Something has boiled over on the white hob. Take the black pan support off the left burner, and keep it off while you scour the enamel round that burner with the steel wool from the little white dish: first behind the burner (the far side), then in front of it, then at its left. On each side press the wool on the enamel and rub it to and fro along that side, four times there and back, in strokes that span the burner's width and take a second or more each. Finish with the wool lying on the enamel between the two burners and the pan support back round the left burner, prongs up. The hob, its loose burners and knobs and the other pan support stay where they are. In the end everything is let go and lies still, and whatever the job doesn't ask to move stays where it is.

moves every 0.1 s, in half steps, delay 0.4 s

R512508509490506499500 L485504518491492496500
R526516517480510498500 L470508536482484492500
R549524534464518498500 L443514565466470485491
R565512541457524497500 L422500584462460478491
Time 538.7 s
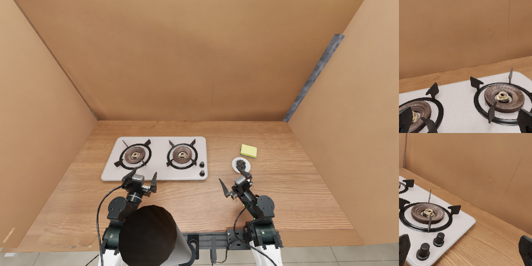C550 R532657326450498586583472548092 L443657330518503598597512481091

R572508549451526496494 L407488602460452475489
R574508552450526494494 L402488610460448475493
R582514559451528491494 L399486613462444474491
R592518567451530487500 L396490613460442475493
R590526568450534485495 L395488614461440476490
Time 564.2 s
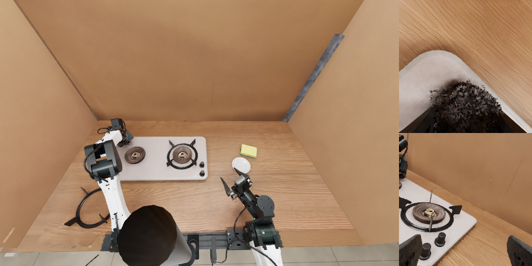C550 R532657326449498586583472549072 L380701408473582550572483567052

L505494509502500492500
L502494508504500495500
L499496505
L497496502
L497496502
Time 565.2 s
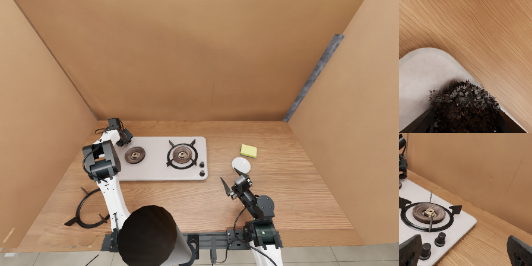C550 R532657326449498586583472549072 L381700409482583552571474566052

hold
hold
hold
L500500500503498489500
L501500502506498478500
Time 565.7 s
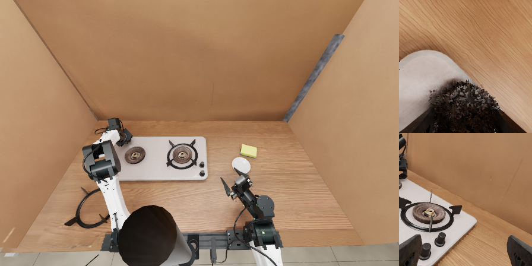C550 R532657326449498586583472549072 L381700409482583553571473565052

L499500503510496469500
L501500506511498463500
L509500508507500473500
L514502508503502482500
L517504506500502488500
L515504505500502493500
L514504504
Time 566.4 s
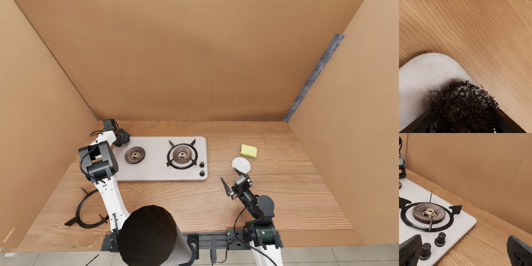C550 R532657326449498586583472549072 L379700409490582557565462566052

L511504503500502496495
L508504502498502497495
L505504501499502498492
L503502501500500500492
L502502499500500500493
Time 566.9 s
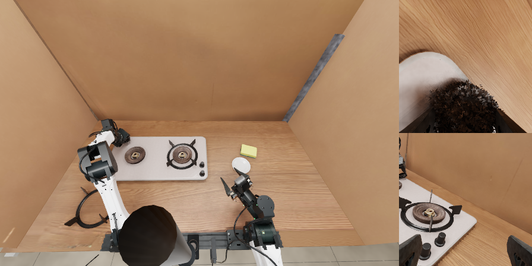C550 R532657326449498586583472549072 L380699410494581558562457565051

L500502500500500500495
hold
hold
L499498498496498516506
L499494498493498532500
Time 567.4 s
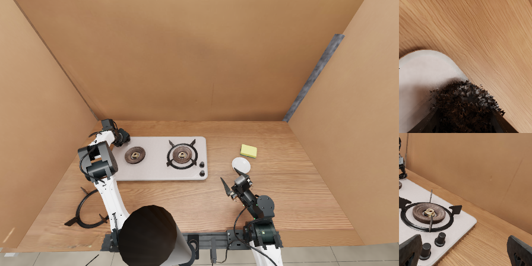C550 R532657326449498586583472549072 L380700410496582558562457565043

L498492497488496544500
L504492491486496552500
L503486485484496556500
L500484477483494558500
L498480473482494557500
L497478471484494556500
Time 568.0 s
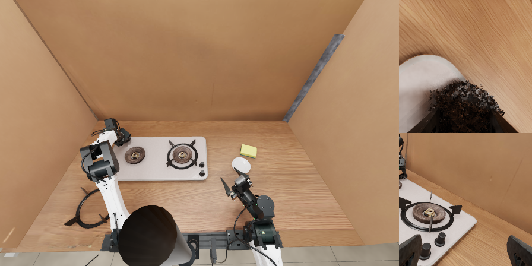C550 R532657326449498586583472549072 L380700411486582556566466567043

L494478473487494542500
L493480476488496528500
L491480477491496517500
L493480481494498513500
L497482483494498510500
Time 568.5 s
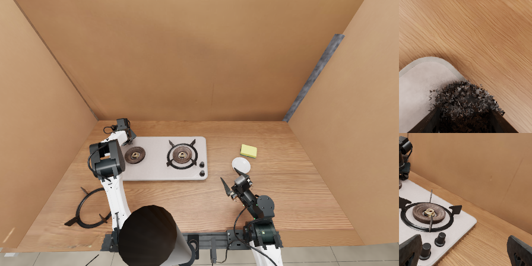C550 R532657326449498586583472549072 L381701411460577550571492570043

L500482484495500507500
L502480487497500506500
L503482494
L503484501
L503486505
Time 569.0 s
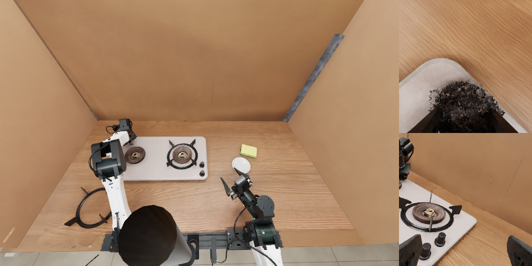C550 R532657326449498586583472549072 L380700409454575547570500571043

L503486505
L500488504
L500490504
L499492503
L499496503
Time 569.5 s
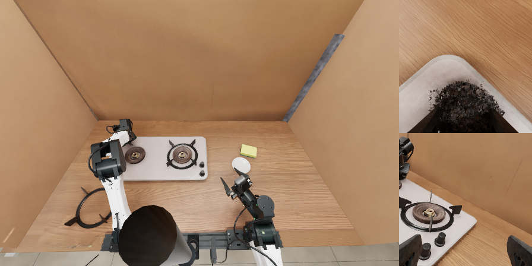C550 R532657326449498586583472549072 L380700407452575545571503571043

hold
hold
L499502503
L499506503
L499506503
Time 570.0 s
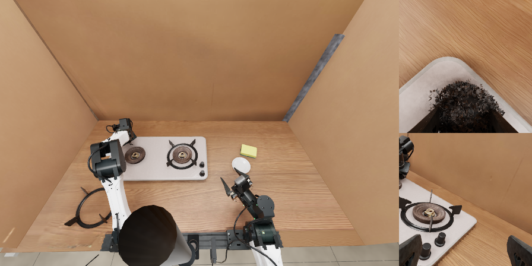C550 R532657326449498586583472549072 L380698407452575545571503571043

L501508502
L499508503502500499514
L499508503
L501508502502500499496
L500508500501500497492
L501510497499500498495
L501510497
L501510497
L501510497
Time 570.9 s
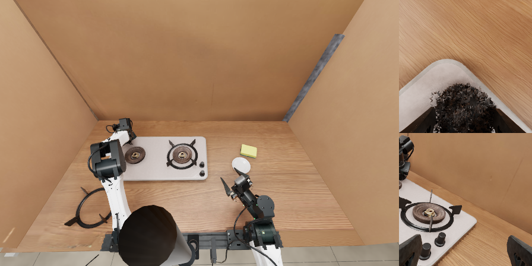C550 R532657326449498586583472549072 L380698408452574546571502571049

L498510501508500491500
L498512504515500482500
L498510501512500481500
L499506498506500487500
L496504498504500491500
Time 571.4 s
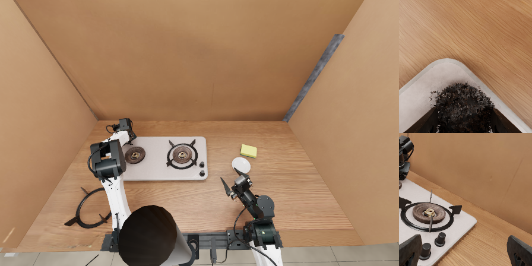C550 R532657326449498586583472549072 L380698408452574547571501571047

L494502497501498495500
L493500495
L491500496
L491500496
L494500497501498497495
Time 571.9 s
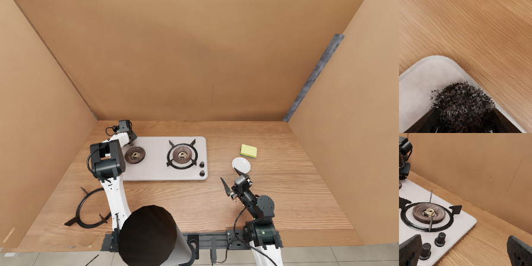C550 R532657326449498586583472549072 L382700409457574552571493570047

L494498497500498500495
L496498498500500500494
hold
hold
hold
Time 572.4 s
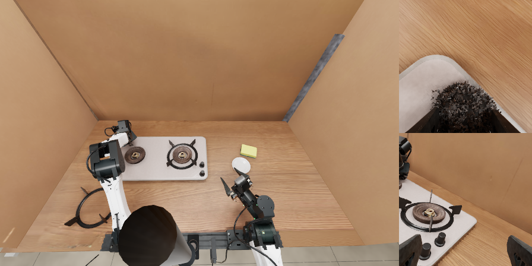C550 R532657326449498586583472549072 L381700409458574552571491570044

hold
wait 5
L500502500500500500515
L500502500500500500515
L500500500500500500508
hold
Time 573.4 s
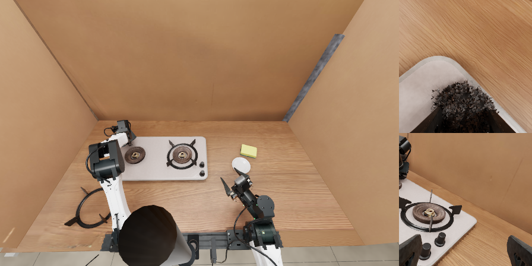C550 R532657326449498586583472549072 L381700409458574552571491570040

L500496504
L499496503
L499498505501502486500
L500500507504504470500
L496492516508504458500
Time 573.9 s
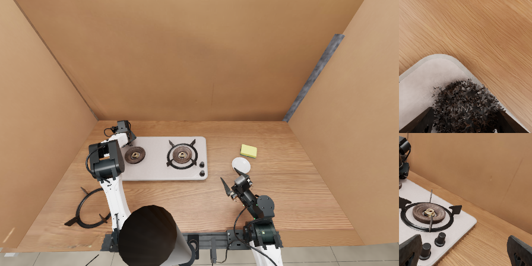C550 R532657326449498586583472549072 L381700408458575552571491570054

L496494521510504453500
L502498527511506452500
L510512529511508450500
L515528522506506462500
L516536516501504474500
L517534513500504484500
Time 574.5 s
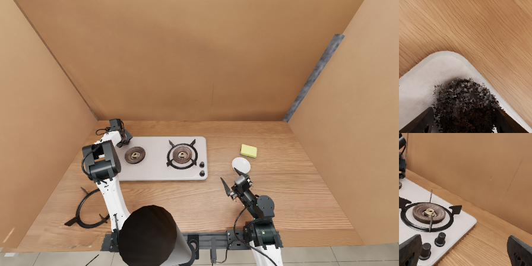C550 R532657326449498586583472549072 L379698407474581552568478569054

L512528514501502490500
L507526512500500493500
L504528511
L502524508
L501514506
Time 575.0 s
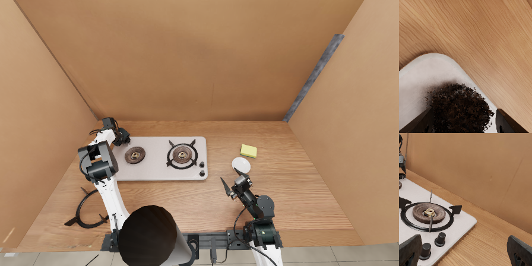C550 R532657326449498586583472549072 L379697409489582555565464567054

L502508503
L501508502
L502508499
L501508497
L501508497
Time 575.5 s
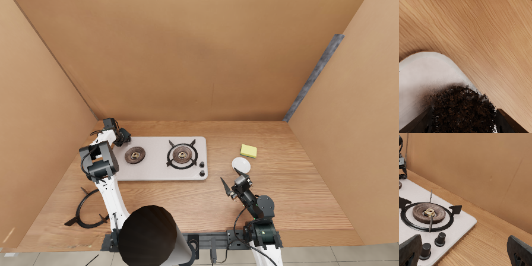C550 R532657326449498586583472549072 L380700410491583556564462567054

L501508497
L501508497
L501508497
L501508497
L501508497
L501508497
L501506497
L501508497
L501506497
L501506497
L501508497486502508500
L502510496474502515500
L501510497466504522500
L501508497465504527500
L499504498476504523500
L498500497487502517500
L499500494493502511500
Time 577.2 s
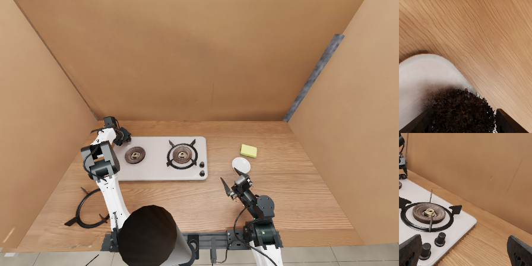C550 R532657326449498586583472549072 L380700411491585552564465568054

L499500494495502507500
L499500494495502507500
L499500494497502506500
L499500494496500505500
L501500495
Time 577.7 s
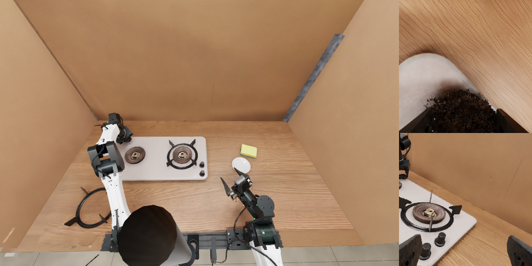C550 R532657326449498586583472549072 L380701411484590540568481571054

L502498496
L502498496
L503498498
L503498498
hold
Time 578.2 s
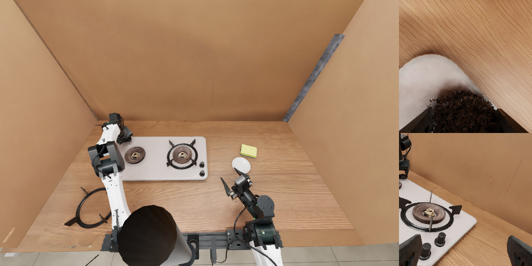C550 R532657326449498586583472549072 L380701410481590539569484571054

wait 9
L503496498
L505496497
L507498496
L505498497
L504498500
L504498500
L504498500
L504498502502500499495
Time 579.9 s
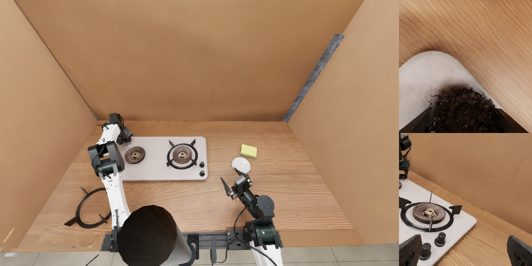C550 R532657326449498586583472549072 L380701410481590538569485571054

L504498502502502499495
L504498502502502499492
L505496504502502499492
L506496506503502498492
L506496506503502498493
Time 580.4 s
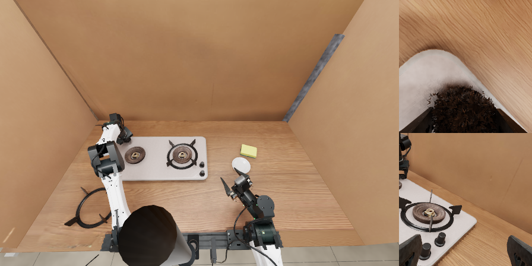C550 R532657326449498586583472549072 L380701409481591538569485571052

L506496506503502498495
L506496506
L506496506
L506496506502502496506
L506490506506502510500
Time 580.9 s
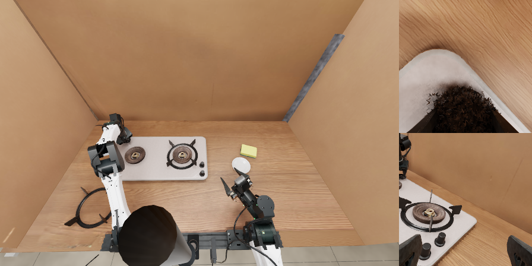C550 R532657326449498586583472549072 L379702409480591537568486572044

L504484507510500525500
L503482501512500537500
L498478492509498543500
L491476484505496545500
L485472481506494547500
L479470484502492536500
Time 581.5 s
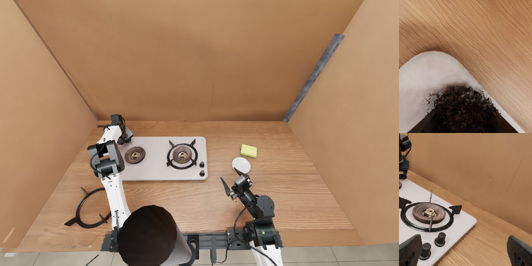C550 R532657326449498586583472549072 L380702410475587542570486570043

L478472485498492524500
L474472492498492517500
L474472492501494513500
L475472493501494513500
L476472495500494512500
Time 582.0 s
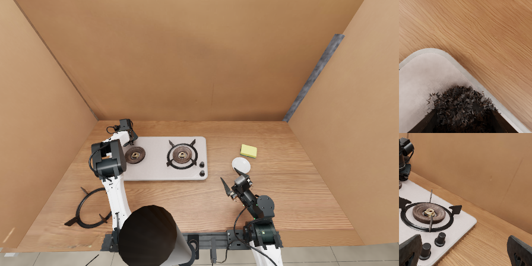C550 R532657326449498586583472549072 L383702409459578548573496569043

L478472499502494511500
L482474501504496507500
L488474503505496504500
L491476505
L494480506
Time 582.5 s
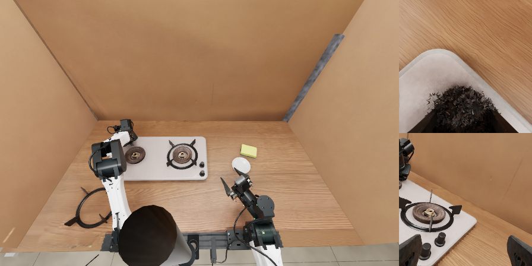C550 R532657326449498586583472549072 L382701408455577546572501570043

L494484506
L497486506
L499490505
L500492507
L501492506
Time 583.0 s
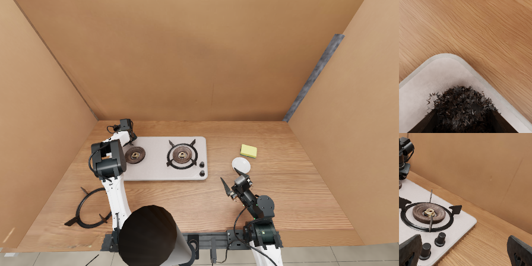C550 R532657326449498586583472549072 L381700407452575545571503570043

L501492506
L500494504
L499496503
L499498503
hold
hold
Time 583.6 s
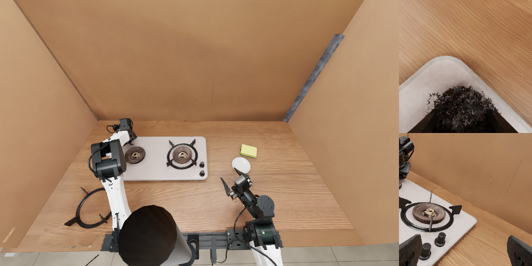C550 R532657326449498586583472549072 L381699408452575546571502571043

hold
hold
L501508502
L503514501
L503524498497502499500
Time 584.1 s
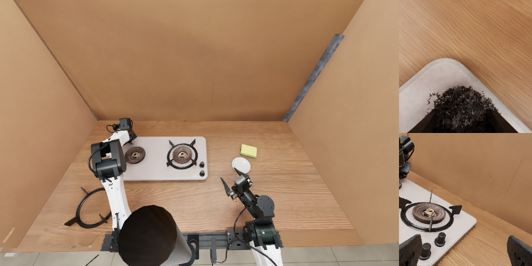C550 R532657326449498586583472549072 L381698408452575546571502571043

L504532495
L506544487491502496500
L509558479485502495500
L513576470480504493500
L515590466476504491500
L534586467479504491500
L550580471480504493500
L574576471481502495500
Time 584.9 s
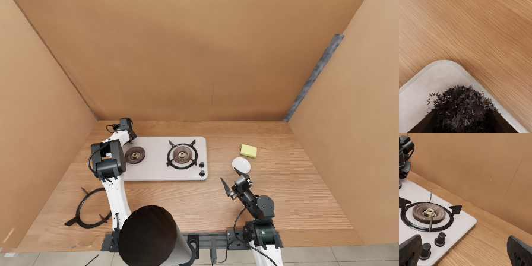C550 R532657326449498586583472549072 L381698409452574547571501571043

L602568476485502497500
L616562477486502499500
L617556472486500499500
L614552469486500499500
L610552467486498499500
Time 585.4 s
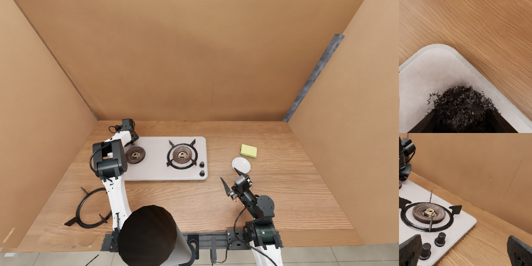C550 R532657326449498586583472549072 L386701407454577545571502570043

L606552467486498499500
L604550468487496501500
L590548471488498500500
L578546478490498499500
L527548480488498500500
